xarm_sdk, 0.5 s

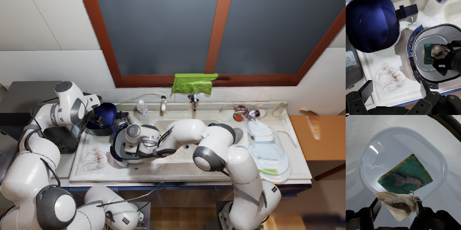R 430 298 92, 27 19 -94, -59 81 0, 64. L 429 469 326, 7 -2 -100, -28 -96 0, 86. Camera -124 42 1277, 54 0 -84, -1 -100 0
right.set_servo_cartesian([429.5, 298.1, 92.0, -179.9, 19.4, -144.0])
right.set_gripper_position(619)
left.set_servo_cartesian([429.0, 468.5, 325.8, 179.7, -4.1, -16.1])
left.set_gripper_position(829)

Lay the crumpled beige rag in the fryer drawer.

right.set_servo_cartesian([428.4, 303.8, 70.9, -179.8, 20.1, -145.0])
right.set_gripper_position(233)
left.set_servo_cartesian([429.2, 468.5, 325.6, 179.7, -4.0, -16.1])
left.set_gripper_position(824)
